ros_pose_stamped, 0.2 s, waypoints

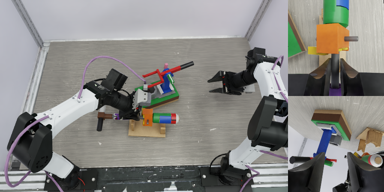R 327 -272 160, 24 47 -85, -96 1 -27, 39. L 215 34 131, -9 -74 -66, -100 8 4, 14. Camera -182 16 959, 51 -1 -86, -3 -100 -1
right_pose: {position: {x: 0.3268, y: -0.2722, z: 0.1599}, orientation: {x: -0.700, y: 0.659, z: 0.075, w: 0.265}}
right_gripper: {position: 0.0387}
left_pose: {position: {x: 0.2150, y: 0.0340, z: 0.1312}, orientation: {x: 0.623, y: -0.666, z: 0.266, w: 0.314}}
left_gripper: {position: 0.0140}

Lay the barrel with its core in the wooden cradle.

right_pose: {position: {x: 0.3262, y: -0.2720, z: 0.1592}, orientation: {x: -0.702, y: 0.657, z: 0.074, w: 0.264}}
right_gripper: {position: 0.0392}
left_pose: {position: {x: 0.2191, y: 0.0331, z: 0.1105}, orientation: {x: 0.623, y: -0.675, z: 0.266, w: 0.290}}
left_gripper: {position: 0.0000}
